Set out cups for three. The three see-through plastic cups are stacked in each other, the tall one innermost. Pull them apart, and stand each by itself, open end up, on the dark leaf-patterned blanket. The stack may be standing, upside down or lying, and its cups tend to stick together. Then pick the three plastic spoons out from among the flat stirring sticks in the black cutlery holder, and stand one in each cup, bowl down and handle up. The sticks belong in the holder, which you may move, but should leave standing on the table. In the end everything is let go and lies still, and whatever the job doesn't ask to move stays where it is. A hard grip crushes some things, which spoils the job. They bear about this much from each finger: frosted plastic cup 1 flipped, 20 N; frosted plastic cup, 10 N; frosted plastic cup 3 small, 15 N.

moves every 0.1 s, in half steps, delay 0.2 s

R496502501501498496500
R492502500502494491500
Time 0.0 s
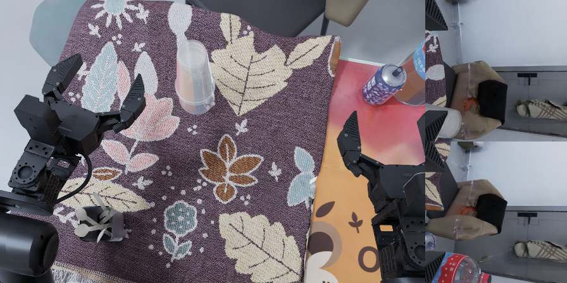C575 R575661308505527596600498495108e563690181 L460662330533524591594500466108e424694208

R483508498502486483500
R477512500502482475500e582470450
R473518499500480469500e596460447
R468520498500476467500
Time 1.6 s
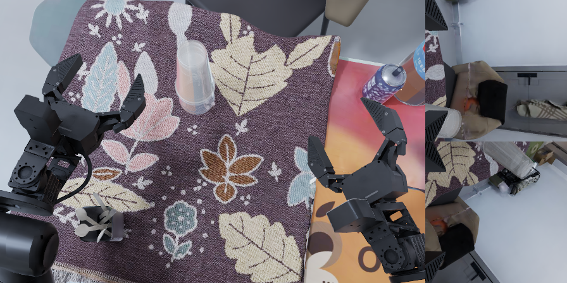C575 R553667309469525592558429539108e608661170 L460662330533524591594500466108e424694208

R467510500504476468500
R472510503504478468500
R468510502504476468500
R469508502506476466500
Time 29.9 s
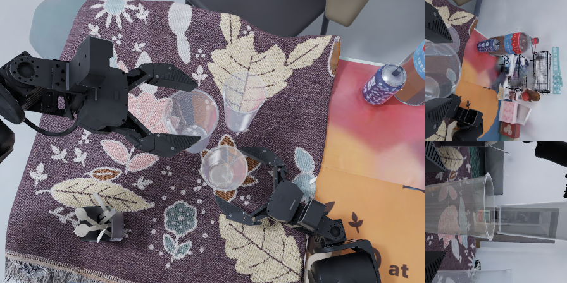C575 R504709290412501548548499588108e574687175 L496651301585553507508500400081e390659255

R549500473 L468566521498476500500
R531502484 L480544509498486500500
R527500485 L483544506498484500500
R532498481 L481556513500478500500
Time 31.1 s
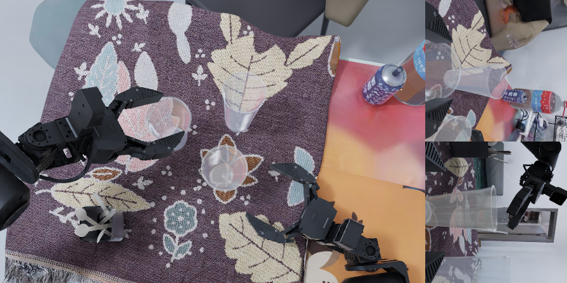C575 R519709281412501548548499588108e582682169 L484684310573553543550501413081e386675225

L502528491
L500510498498500500527
L500506498498500500527
L500500498500500500522
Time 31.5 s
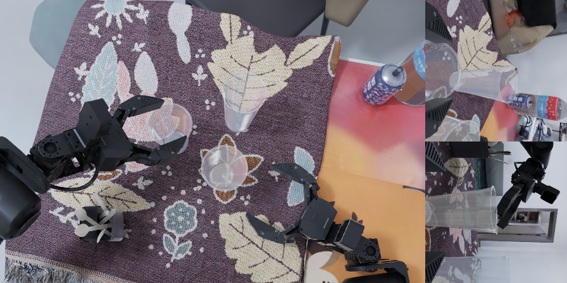C575 R519709281412501548548499588108e582682168 L484691310572553545553500415085e386676220

L500500498500500500510
L490494494
L482486488
L465474476
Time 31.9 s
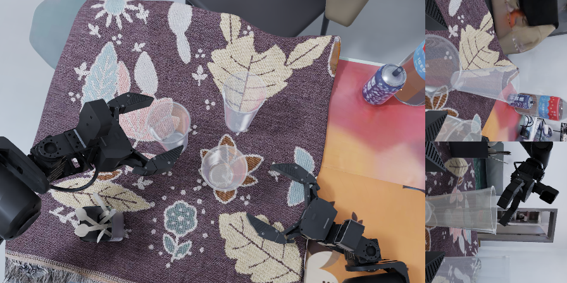C575 R519709281412501548548499588108e582682168 L484691309572553545553500415108e385676219

L453466469
L462474479
L461476475499498502500
L452472465494496501500
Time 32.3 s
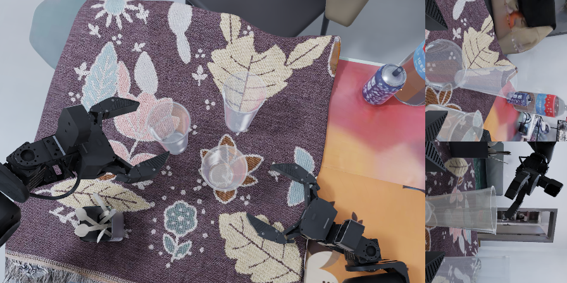C575 R519709281412501548548499588108e582682168 L477686305572553545553500415108e383674214

L450470465496496501500
L449474461490494502495
L447478456484490504495
L446474458487488505495
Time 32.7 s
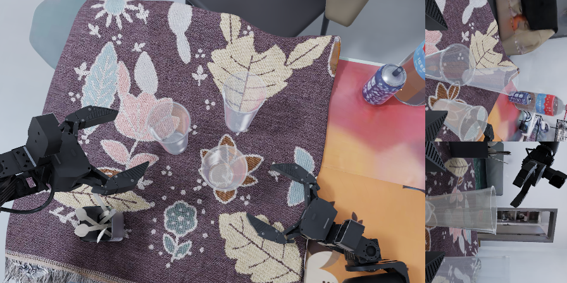C575 R519709281412501548548499588108e582682168 L468681298571556543554496416108e381672208

L465480476495492503491e487486489
L465480476492492502491e484482494
L451488461483490504491
L441478463485486506491
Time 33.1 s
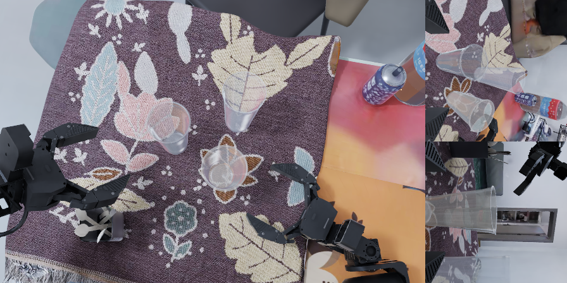C575 R519709281412501548548499588108e582682168 L460677288567562541559488421099e380671205

L456480480493490504491e461450475
L451488477489490505491e458442465
L451490455483490504491
L440486458481486505491
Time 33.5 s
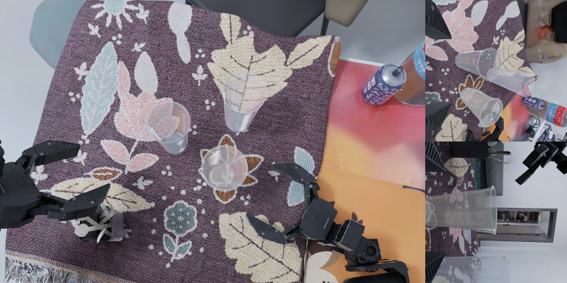C575 R519709281412501548548499588108e582682168 L451673280563567538565482426087e375663202

L458490472486490503491e472436454
L458492472487490505491e477434450
L453492454483490506491
L443490453481488507491
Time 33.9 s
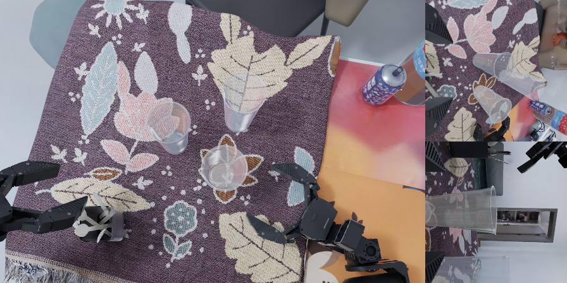C575 R519709281412501548548499588108e582682168 L443670272559573535570475433076e369652194

L459492469486490503491
L459494469486490503491e498442451
L457496459483490504491e500434444
L455498460483488506491
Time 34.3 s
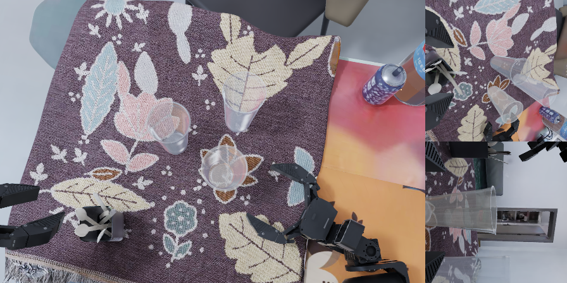C575 R519709281412501548548499588108e582682168 L435669265555577531575470440067e367643187

L470498471486492503491
L479510481486492503491
L485520483486492503491e505442470
L490520484486492503491e508436467
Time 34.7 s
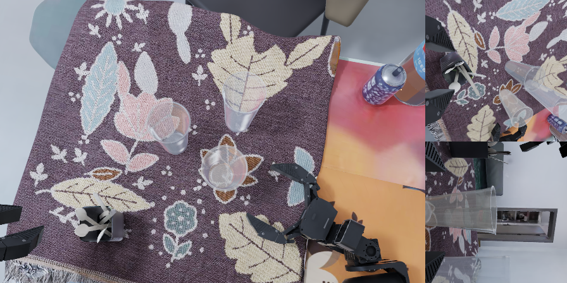C575 R519709281412501548548499588108e582682168 L428668258551582526579467449056e368633179

L491518482486494503491
L495512489492496502491
L500510498496498501491
L504514499496498501491e505454488
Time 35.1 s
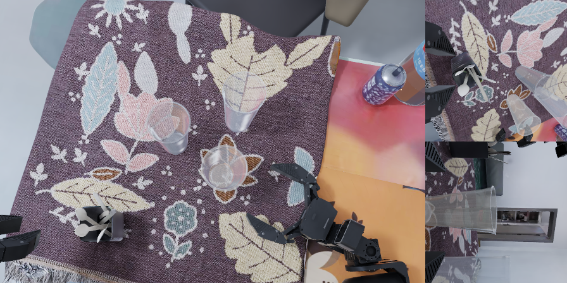C575 R519709281412501548548499588108e582682168 L425672256549585521582464456045e369623174

L506516499494498500491e506444490
L504518493492498502491
L503514497496500501491
L503508497498502500491
